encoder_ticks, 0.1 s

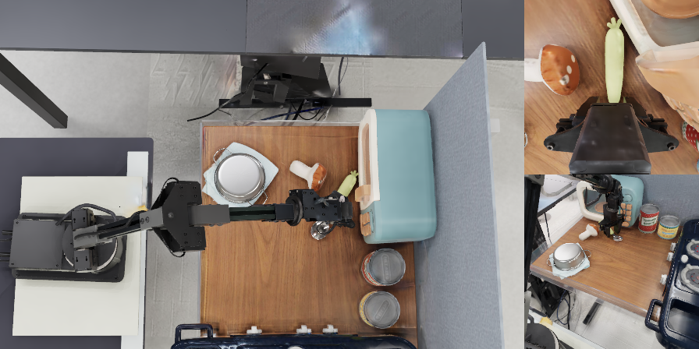R joints 8 41 -13 6 57 -56, 426 77 22, 6 10 -99, 87 -50 1, 31. Camera 299 -81 1288, 0 18 -98, 100 4 1
2143,2518,1902,2119,2694,1412,31

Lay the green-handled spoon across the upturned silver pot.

2142,2521,1901,2119,2693,1416,25
